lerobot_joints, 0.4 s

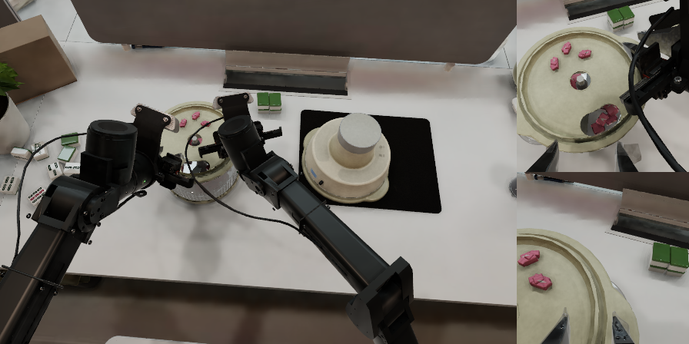R joints 43 134 127 -26 19 12, 513 101 198, 79 30 -54, 36 -93 0, 27. L joints -14 80 83 -45 2 4, 387 205 284, 69 -23 -69, -32 -95 0, 34. Camera 62 18 901, 44 3 -90, 8 -100 1
{"right_j1.pos": 43.3, "right_j2.pos": 134.4, "right_j3.pos": 127.2, "right_j4.pos": -26.4, "right_j5.pos": 18.8, "right_j6.pos": 12.5, "right_grip.pos": 31, "left_j1.pos": -13.7, "left_j2.pos": 79.7, "left_j3.pos": 82.6, "left_j4.pos": -44.6, "left_j5.pos": 2.4, "left_j6.pos": 4.2, "left_grip.pos": 39}

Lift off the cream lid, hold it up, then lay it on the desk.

{"right_j1.pos": 43.1, "right_j2.pos": 137.0, "right_j3.pos": 129.2, "right_j4.pos": -25.6, "right_j5.pos": 18.7, "right_j6.pos": 12.4, "right_grip.pos": 30, "left_j1.pos": -13.7, "left_j2.pos": 79.8, "left_j3.pos": 82.6, "left_j4.pos": -44.7, "left_j5.pos": 2.3, "left_j6.pos": 4.1, "left_grip.pos": 38}
